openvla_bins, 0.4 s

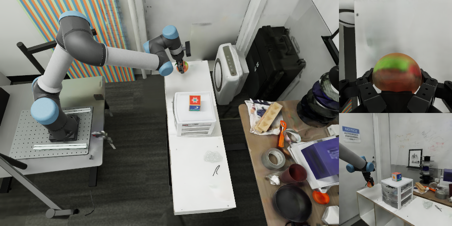R 79 -285 1347, 27 44 86, 1 89 -46, 71. Camera 1134, -1 -46 -89

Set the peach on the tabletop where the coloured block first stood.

128 136 143 128 128 128 93
